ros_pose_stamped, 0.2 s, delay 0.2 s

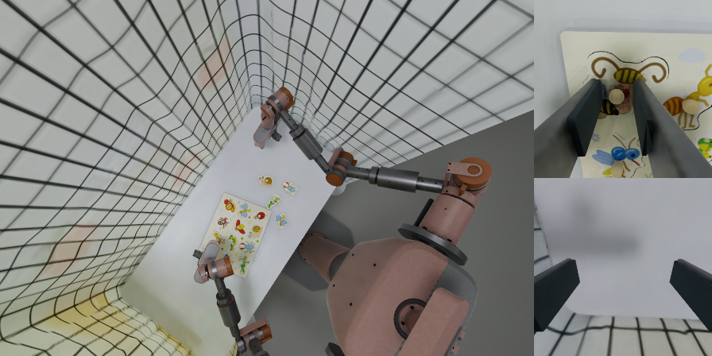R 575 -273 88, 0 -1 -100, -5 100 -1, 78. L 505 260 26, 17 3 -99, 22 -98 1, 24. Camera 398 -6 1213, 7 -11 -99, -83 -57 0
right_pose: {position: {x: 0.5750, y: -0.2731, z: 0.0882}, orientation: {x: 0.023, y: -1.000, z: 0.005, w: 0.001}}
right_gripper: {position: 0.0776}
left_pose: {position: {x: 0.5050, y: 0.2600, z: 0.0258}, orientation: {x: -0.990, y: -0.111, z: -0.085, w: 0.004}}
left_gripper: {position: 0.0244}

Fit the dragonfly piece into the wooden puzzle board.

right_pose: {position: {x: 0.5793, y: -0.2757, z: 0.0910}, orientation: {x: 0.024, y: -1.000, z: 0.005, w: 0.002}}
right_gripper: {position: 0.0778}
left_pose: {position: {x: 0.4931, y: 0.2405, z: 0.0448}, orientation: {x: -0.993, y: -0.060, z: -0.097, w: 0.004}}
left_gripper: {position: 0.0777}
